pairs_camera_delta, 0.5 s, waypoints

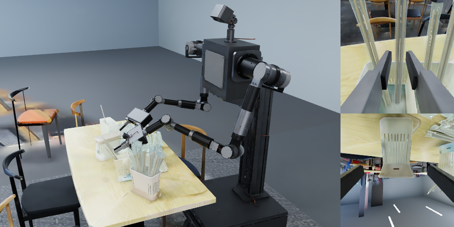R -268 105 2067, -66 66 -36, 65 27 -71, 82. L -269 183 1745, -85 52 3, -18 -35 92, 17. Camera 927, 0 -94 -34

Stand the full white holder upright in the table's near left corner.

R: position x=+0 y=+0 z=+0 grip=+1 | L: position x=+45 y=-40 z=-8 rotation rx=+0.1 ry=+0.0 rz=+0.1 grip=+65
